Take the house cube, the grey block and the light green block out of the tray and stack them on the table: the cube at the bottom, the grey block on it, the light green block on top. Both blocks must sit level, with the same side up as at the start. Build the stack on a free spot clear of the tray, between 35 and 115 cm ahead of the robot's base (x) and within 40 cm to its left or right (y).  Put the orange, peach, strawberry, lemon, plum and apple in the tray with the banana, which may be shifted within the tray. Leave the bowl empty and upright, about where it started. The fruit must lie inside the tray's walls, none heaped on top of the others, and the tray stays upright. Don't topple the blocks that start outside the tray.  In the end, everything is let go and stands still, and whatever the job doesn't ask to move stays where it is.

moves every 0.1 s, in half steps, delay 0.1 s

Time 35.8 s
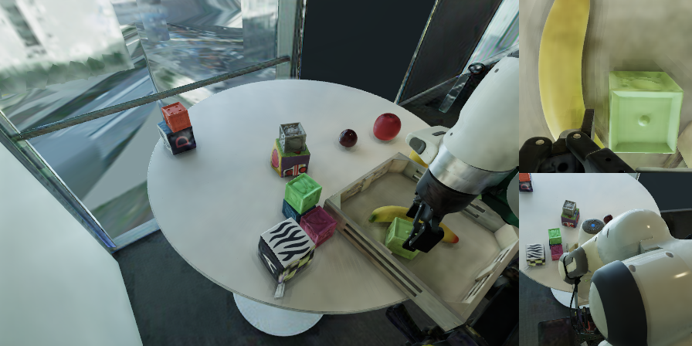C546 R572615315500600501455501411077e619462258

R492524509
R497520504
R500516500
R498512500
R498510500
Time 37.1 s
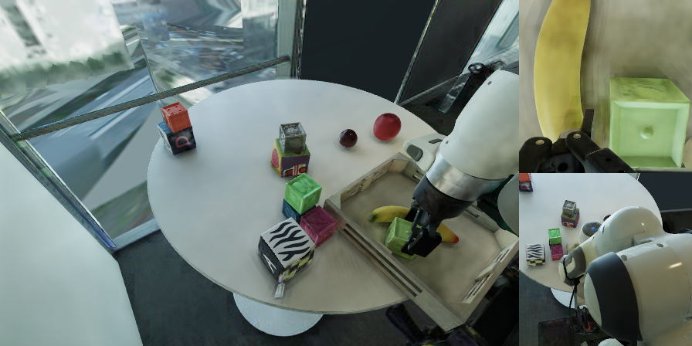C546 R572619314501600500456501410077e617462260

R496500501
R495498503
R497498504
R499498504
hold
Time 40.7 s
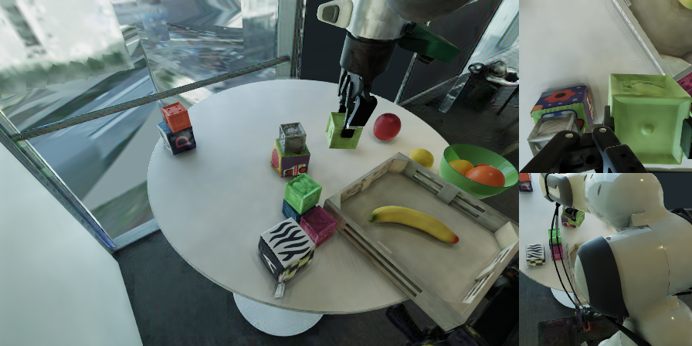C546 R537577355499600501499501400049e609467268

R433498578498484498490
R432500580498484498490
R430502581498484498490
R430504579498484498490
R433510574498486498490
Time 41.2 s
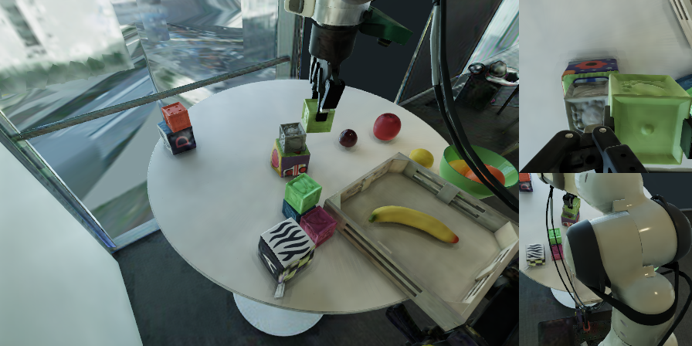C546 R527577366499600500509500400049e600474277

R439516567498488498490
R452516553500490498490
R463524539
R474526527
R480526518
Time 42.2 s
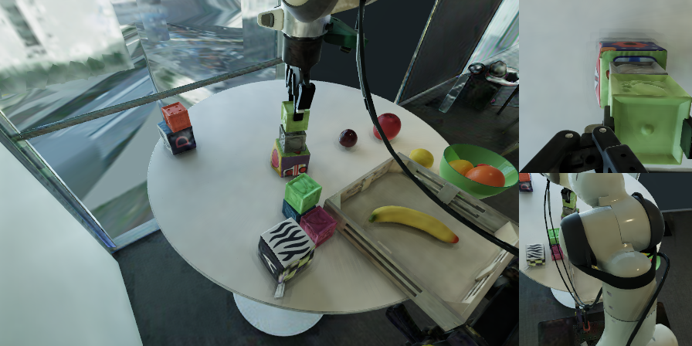C546 R518585377501600499516499401049e591487288

R494504501
R496500497
R496498497
R496498499
R496498499
R496498499
R496498499
R496498499
R496498497
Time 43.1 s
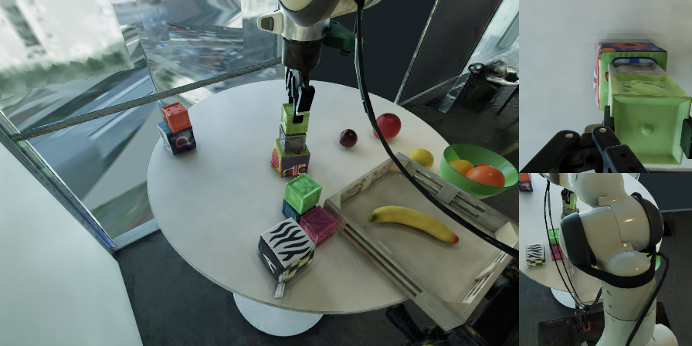C546 R518586377501600499516499401049e591488288

R499498496
R501496496
R503496495
R503494495
R503494496
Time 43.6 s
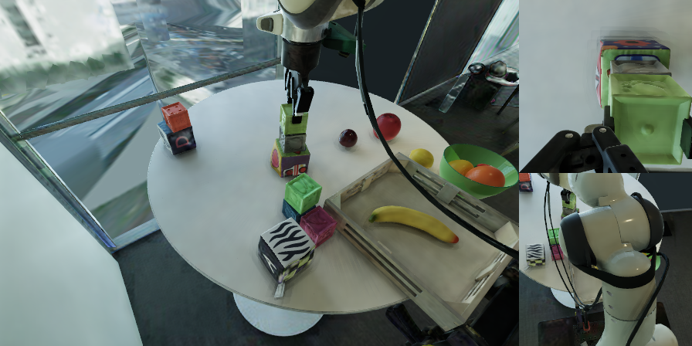C546 R518586377500600500516500401049e591487288

R501496496
hold
hold
hold
R501502504
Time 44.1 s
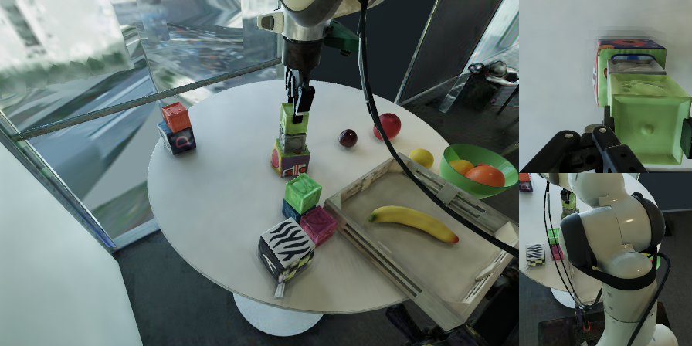C546 R518586376500600500516500401049e591486287

R501502504
R501502504
R501502504
R501502504
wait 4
R497506505
R496512511
R498514510
R498512508
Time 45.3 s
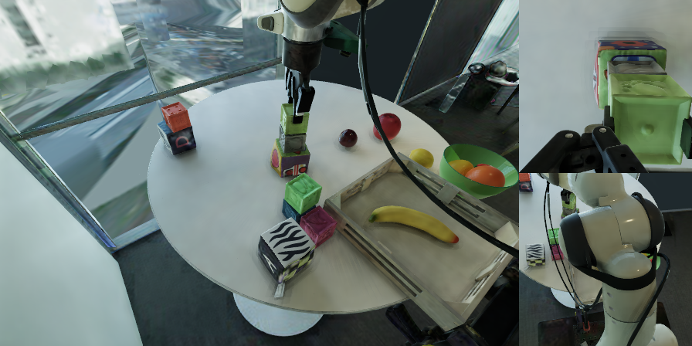C546 R518586377500600500516500401049e591487287

R499508506
R499504506
R499502506500500500527
R499502506500500500527
R499502506500500500527
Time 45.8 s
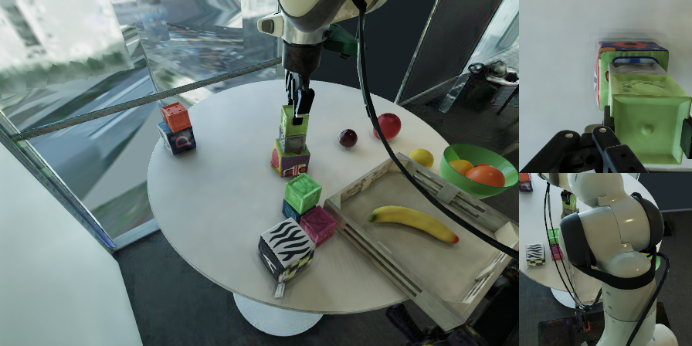C546 R518587377500600500516500401055e591487287

R497502504500500500522
R500478500500500500513
R503452496500500500505
R505426497
R509408494
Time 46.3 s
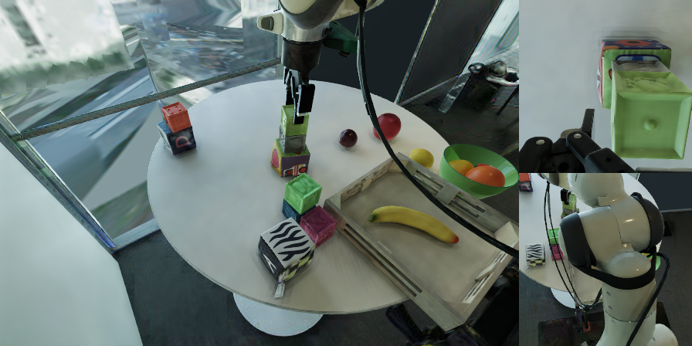C546 R517585378499600501516501401076e591487287

R540426504496504497500
R566454518496508497500
R581480525495510497500
R588508531495510497500
R588524529495508497500
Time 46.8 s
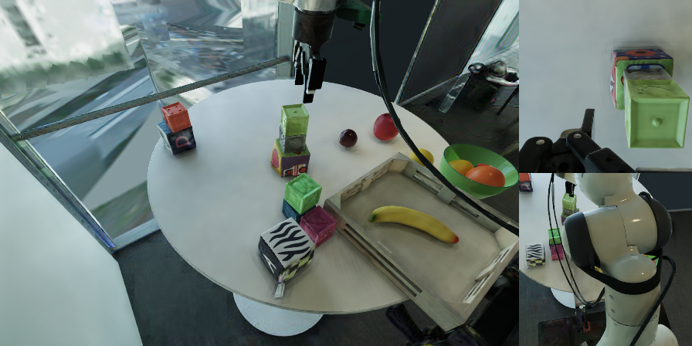C546 R525576384500600502510502401076e594484287

R582532529494506499500
R578538529496506501500
R575544530498504502500
R573548530497504504500
R572554527497504504500
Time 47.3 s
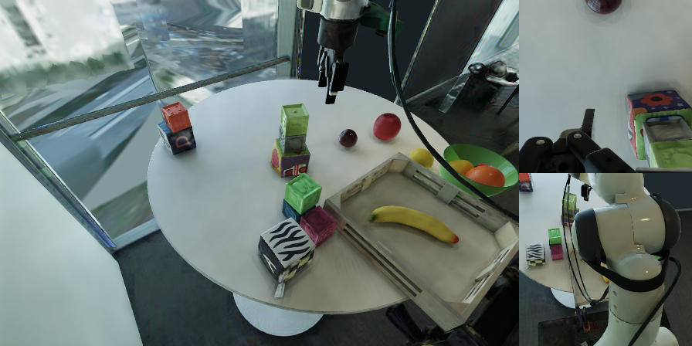C546 R541583391502600501503501400076e598485290

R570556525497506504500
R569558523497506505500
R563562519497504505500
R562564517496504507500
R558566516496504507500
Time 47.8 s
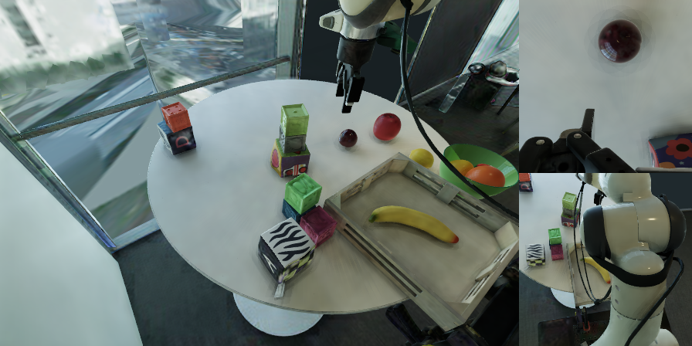C546 R555594398503600501496502400076e600487294

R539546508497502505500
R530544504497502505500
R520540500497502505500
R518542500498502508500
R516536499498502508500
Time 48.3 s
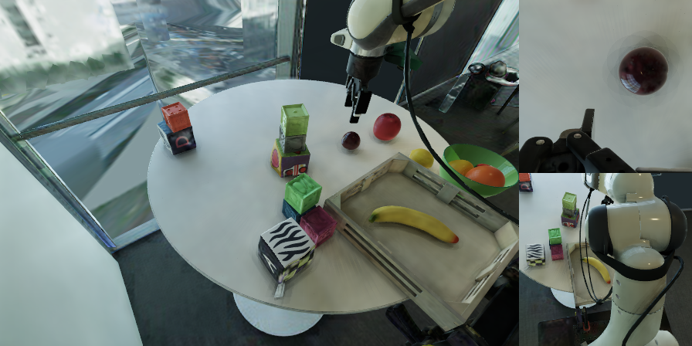C546 R561602400503600501492501400076e601489297

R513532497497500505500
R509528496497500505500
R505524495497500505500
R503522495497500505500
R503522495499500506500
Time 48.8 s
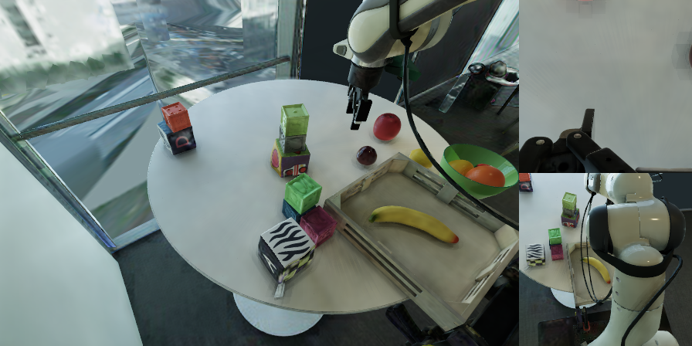C546 R564608401503600501491501400076e601491299

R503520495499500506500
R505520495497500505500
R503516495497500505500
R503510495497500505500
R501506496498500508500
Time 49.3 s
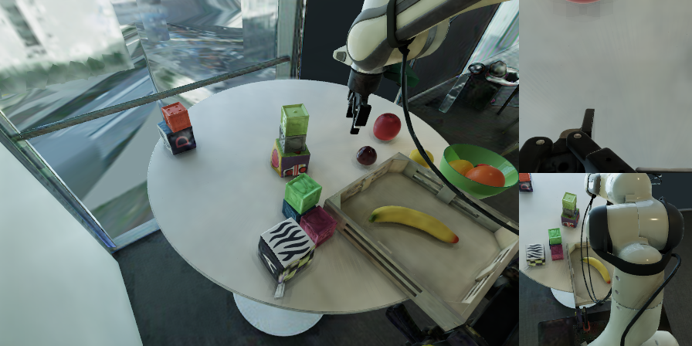C546 R564611401503600501490501401076e601492300

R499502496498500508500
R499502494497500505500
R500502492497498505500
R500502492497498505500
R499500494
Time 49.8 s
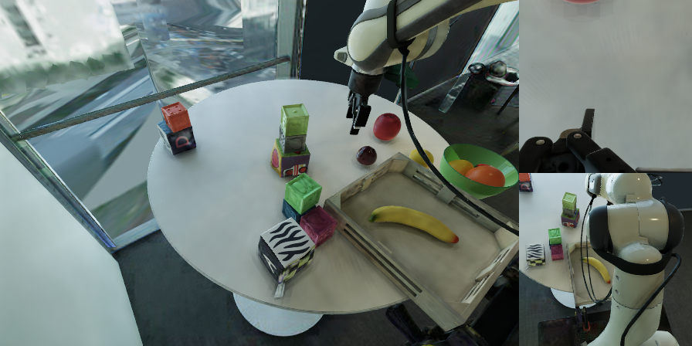C546 R565612401501600501489501401076e601493300

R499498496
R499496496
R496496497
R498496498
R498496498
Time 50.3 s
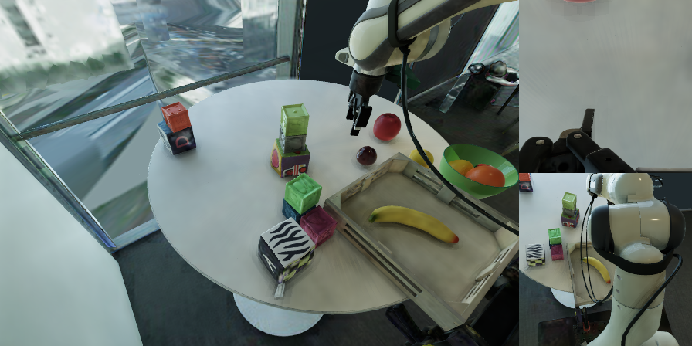C546 R564612400500600500490500401076e602493300

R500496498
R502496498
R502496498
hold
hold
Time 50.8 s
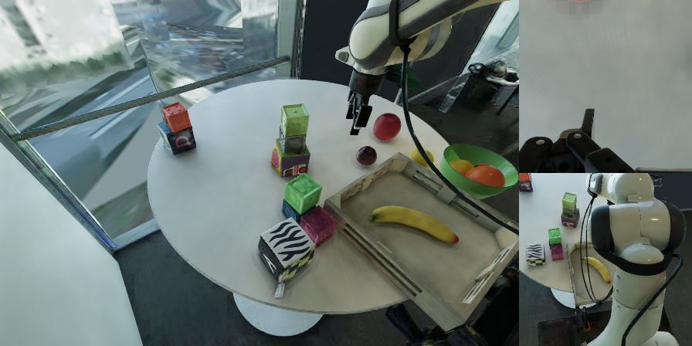C546 R564612400500600500490500401076e602492300

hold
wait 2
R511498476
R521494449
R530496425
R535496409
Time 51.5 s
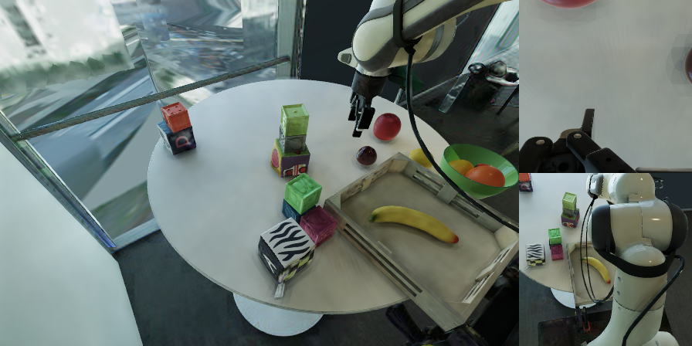C546 R566612396500600500490500401076e603489298

R537498403
R531518419
R523534437
R515534460
R506540481
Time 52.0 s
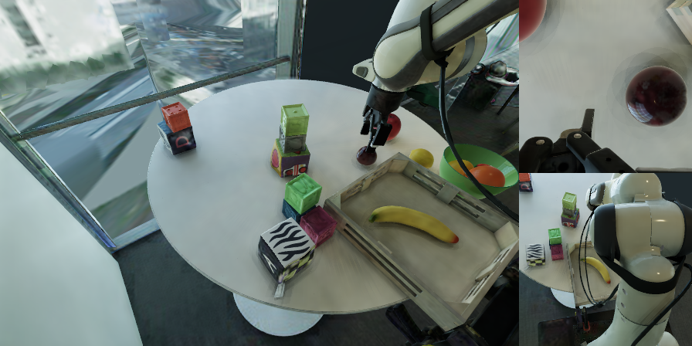C546 R572615383499600499489499401076e606482292

R501536494
R497536504
R496532507
R496534511
R496532511
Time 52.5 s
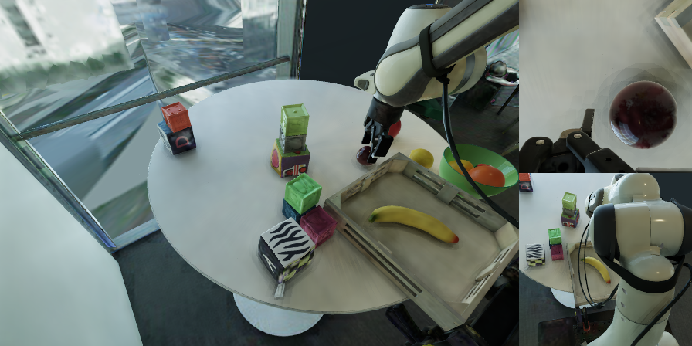C546 R573621380500600499490499401076e605483293

R495532513
R493528513
R496522507
R497516504
R499512504
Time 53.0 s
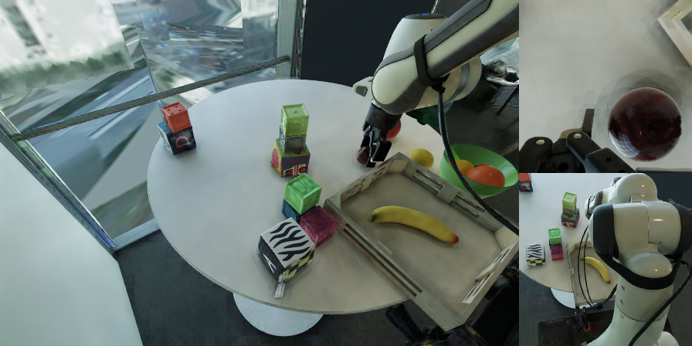C546 R573624380500600499490499401076e604484294

R497510505
R496508507
R496506507
R496506507
R496506507
R496506507
R497506505
R497506505
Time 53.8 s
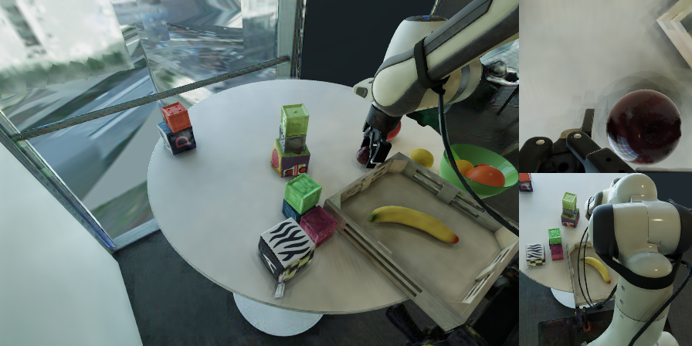C546 R573624380500600500490500401076e604484294

R497504505
R497502505
R497500505
R499500506
R499500504
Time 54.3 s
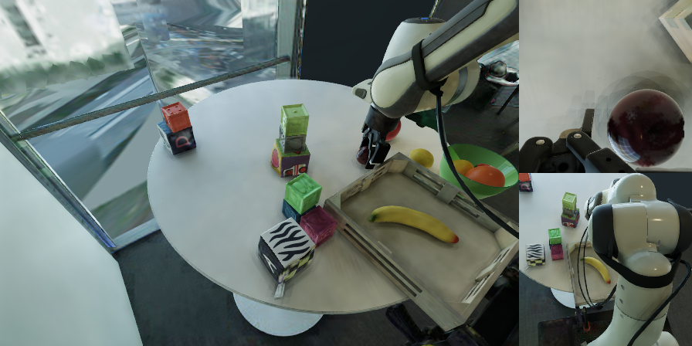C546 R572625380500600500490500400076e604485295

hold
hold
hold
hold
hold
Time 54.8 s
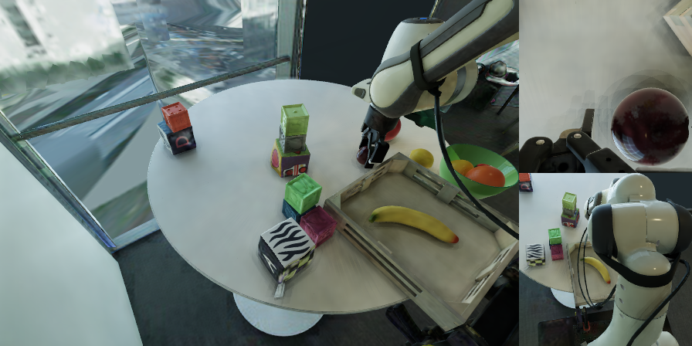C546 R572625381500600500490500400076e604485295

hold
R500498498498500500460
R500498498498500500460
R500498498498500500460
R500498498498500500460
R502498498498500500460
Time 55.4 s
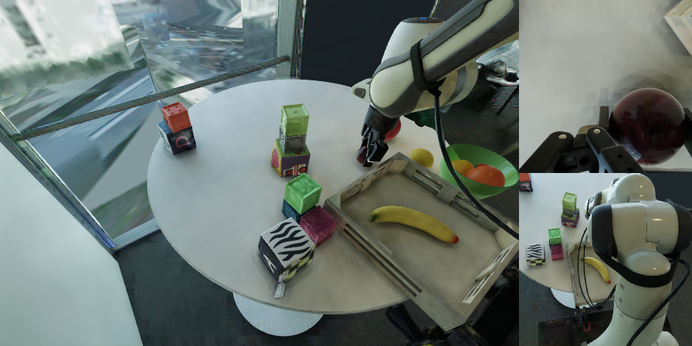C546 R572625381500600500490500400051e604485295

R503500496498500500460
R504476493500508500460
R504450489500514500460
R504424480500524500490
R502404472500534500490
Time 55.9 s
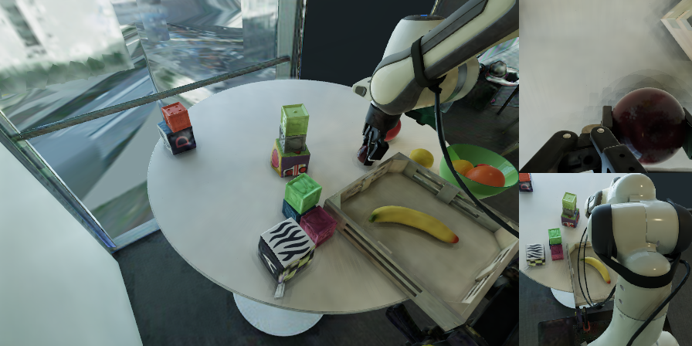C546 R573622381500600499486499401051e604483293

R502398453500538500490
R503402437500542500490
R507418418500542500490
R510430404500544500490
R514448395500544498490
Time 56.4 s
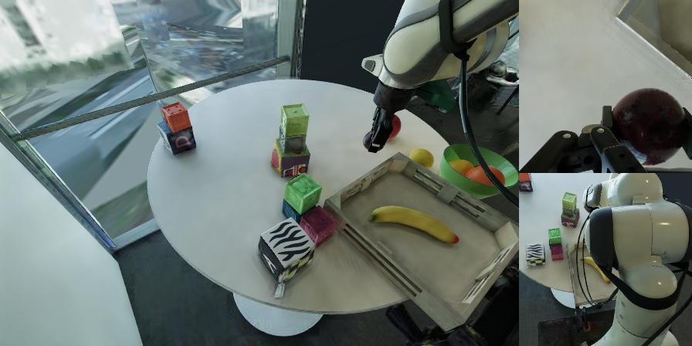C546 R571607374499600499463499407051e607475283

R517460389502542498490
R518480387503542496490
R517496389505544497490
R513522407507544497490
R509542420507546497490
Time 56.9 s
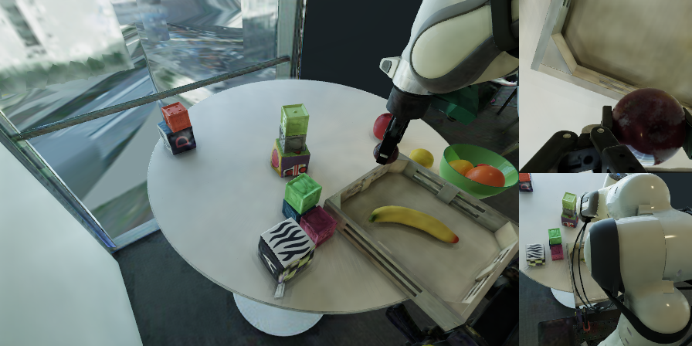C546 R571605356499600496440497420051e611469274

R510558443507542497490
R510562461507538497490
R509554477506530499490
R504550489506522499490
R501544494506514501490
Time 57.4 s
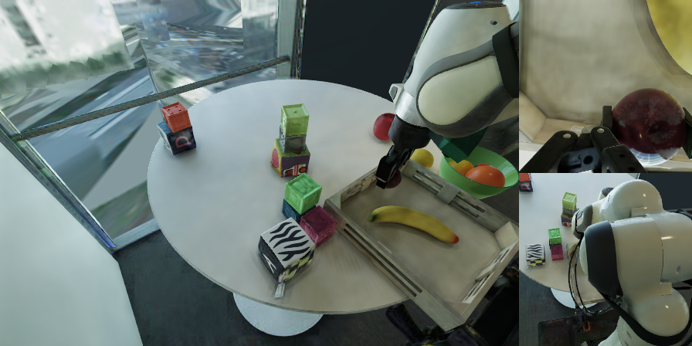C546 R573615349501600497425498434051e609469273

R498540498506508501490
R496530497506506501490
R496526497506504501490
R495522497506504501490
R495520497505504503490
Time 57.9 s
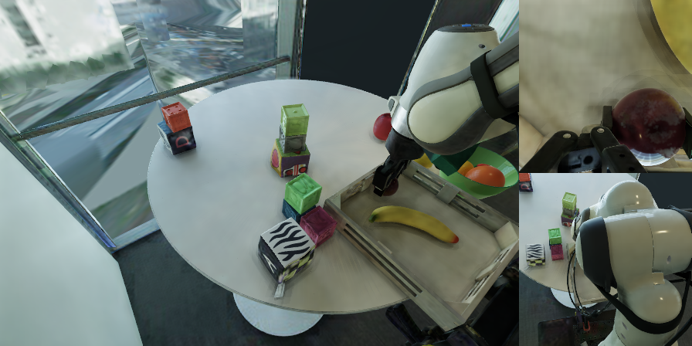C546 R573620349501600498423499436051e606471276

R495518497505504503490
R499512494505504503490
R502508488
R504504489
R502500490
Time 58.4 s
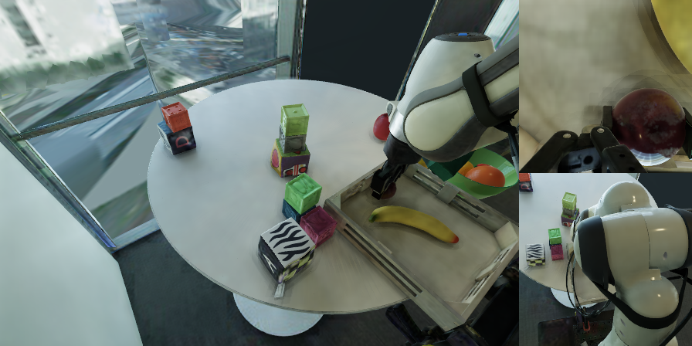C546 R573622348501600498423500436051e605472277

R500498492
R499498494
R499498494
R499498494
R500498492
R501496494
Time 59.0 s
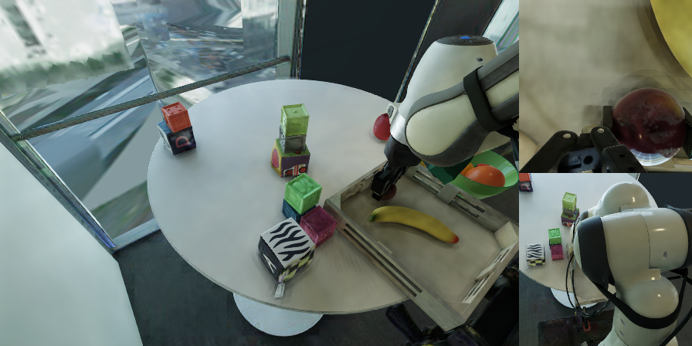C546 R573623348501600500423500436051e605472277

R503494496
R502492498
R502492500
R500496500
hold
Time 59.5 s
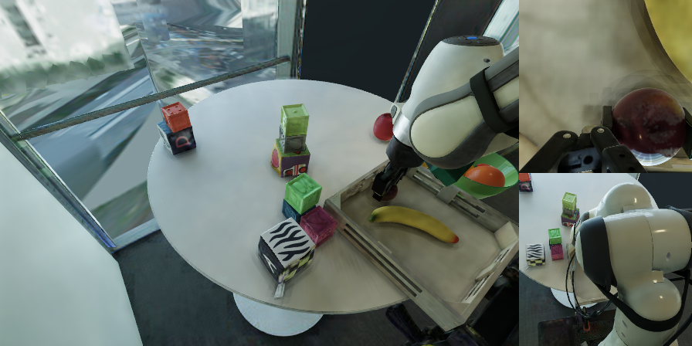C546 R573622347499600500422500437051e606471276

hold
hold
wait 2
R502502500498498498514
R502502500498498498514
R502502500498498498514
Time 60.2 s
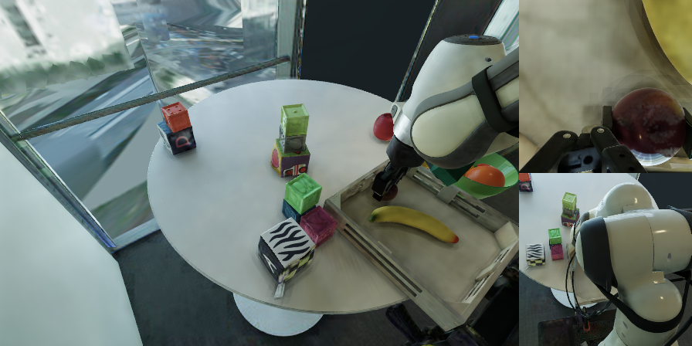C546 R573622347499600500422500437056e606471276

R502502500498498498509
hold
hold
hold
hold
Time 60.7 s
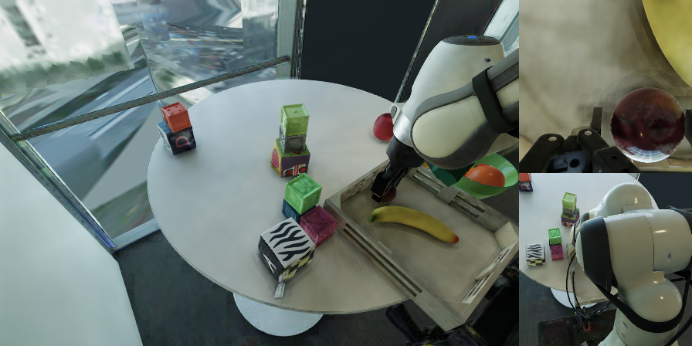C546 R573622347500600500423500437065e606471276

R499500504
R499500506
R499500506
R499502504
hold
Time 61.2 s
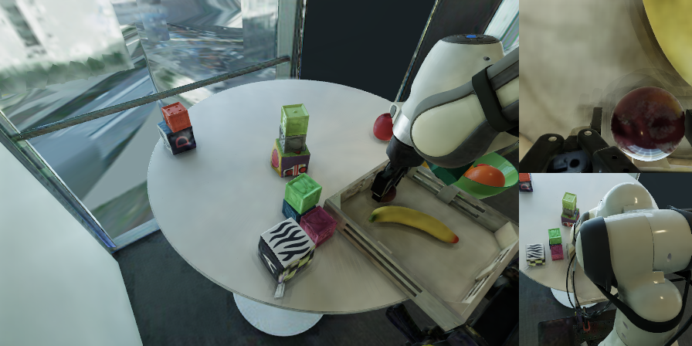C546 R573622347500600500423500437065e606471276

hold
R502476498
R505450495
R512418519
R518390541
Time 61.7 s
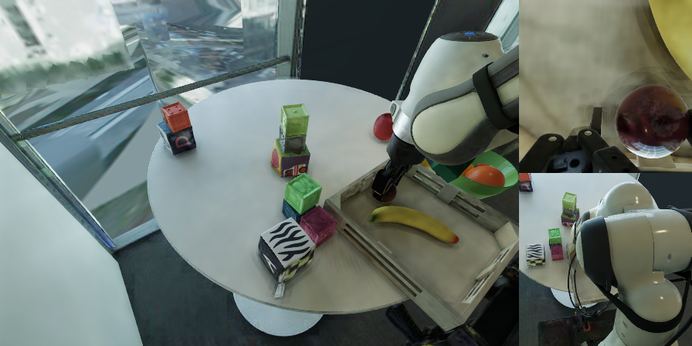C546 R574620348501600499423501437065e607471276

R522396560501502504522
R526412569501502504522
R526438569500500502521
R529460574500498502512
R528474580
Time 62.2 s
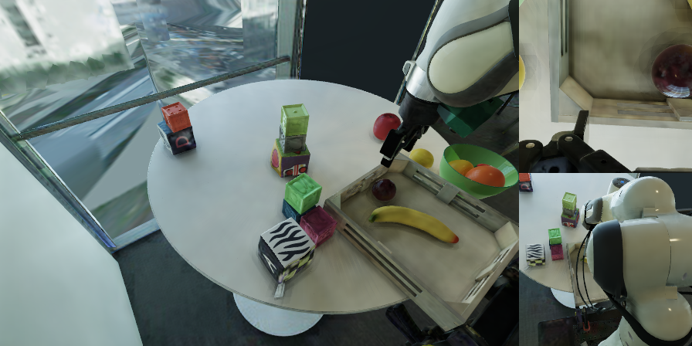C546 R579604362501600500420501440088e613468274

R527484583
R527494587498494502500
R524500591498494502500
R519504592497494504500
R515508593497496505500
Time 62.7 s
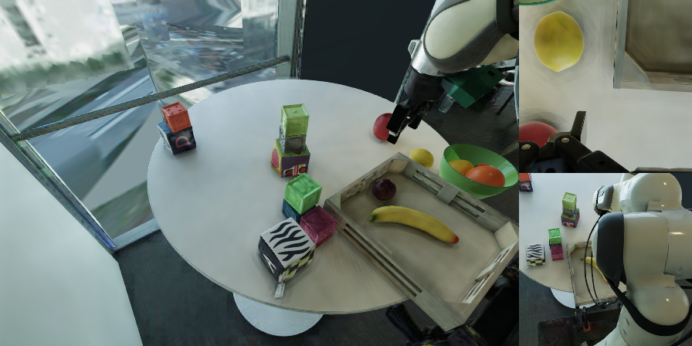C546 R586600376503600501420503440088e612471279

R513512595497496505500
R511512594498496508500
R510516596498496508500
R509518594498496508500
R506518589498496508500
